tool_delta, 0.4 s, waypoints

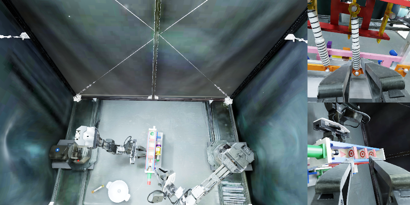R 37 969 103, -62 36 70, 15 -82 56, 22. L -7 1147 218, 100 3 -7, -7 -12 -99, 10. Camera 1244, 2 89 45, 100 -2 0

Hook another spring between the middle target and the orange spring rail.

R500500500500500500499 L501501501500501500490
